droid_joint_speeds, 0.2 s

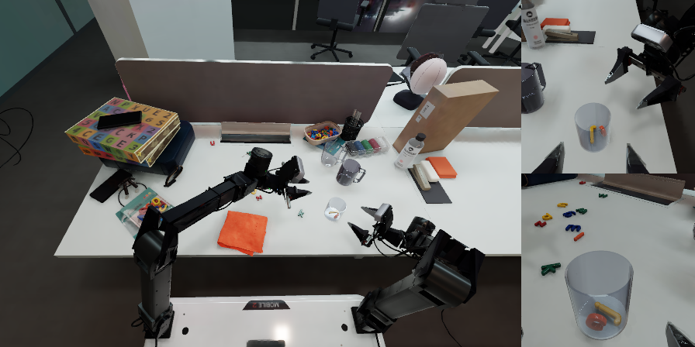R joints -41 88 33 -8 -77 -64, 299 -337 93, 70 68 -22, 69 -72 -1, 86. L joints -40 110 88 -3 46 20, 333 -135 226, 2 -96 -29, -100 -2 1, 36. Camera -78 34 817, 62 -3 -79, -2 -100 3

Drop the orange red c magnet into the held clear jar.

done
